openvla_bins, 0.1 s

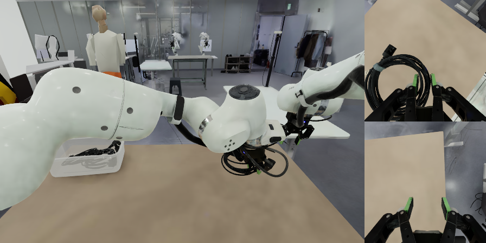R 490 96 829, 2 79 61, 100 3 -8, 61. L 258 166 643, 34 68 66, 66 33 -68, 27. Camera 578, 0 -90 -43

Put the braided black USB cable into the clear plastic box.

128 128 128 128 128 128 186 117 127 131 128 126 126 1
